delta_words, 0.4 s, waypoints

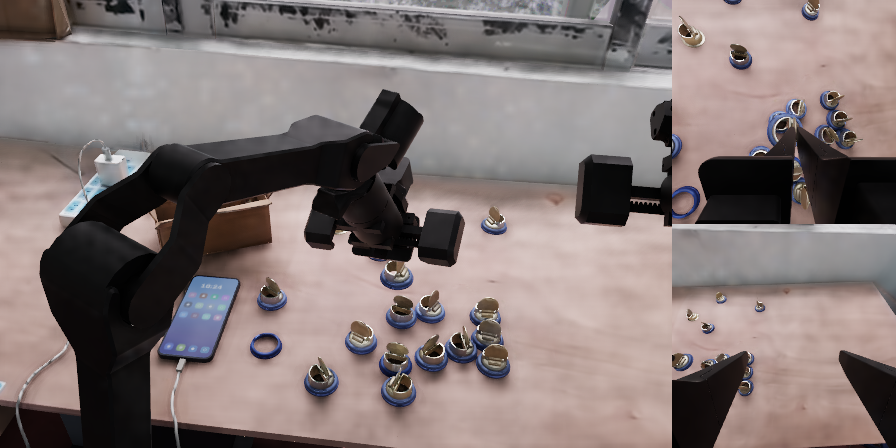R 323 344 497, 14 64 75, 98 -1 -17, 85. L 78 488 597, 34 85 40, 90 -17 -41, 1. Camera 623, 0 59 81, 100 0 0

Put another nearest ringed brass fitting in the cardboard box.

R right 0 tipaway 0 L left 89 up 30 away 124 tipaway 3 ccw 20 tipright 1 close 1
